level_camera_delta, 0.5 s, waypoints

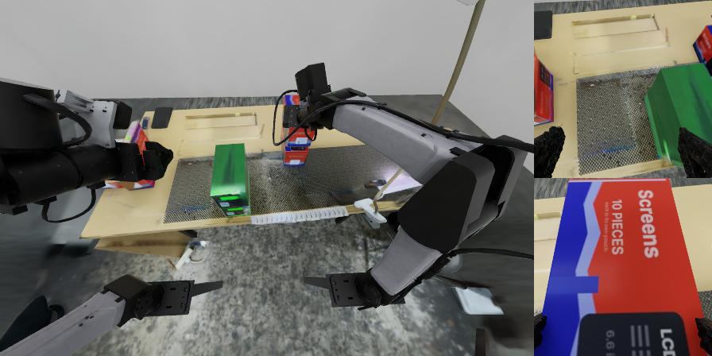R 122 358 477, -1 66 75, 100 3 -2, 87. L -258 258 223, 6 65 76, 100 0 -8, 94. Camera 566, 1 85 53, 100 -1 0

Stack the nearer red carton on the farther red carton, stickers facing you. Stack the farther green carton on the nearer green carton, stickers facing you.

R502547497486500495483 L500500500500500500501
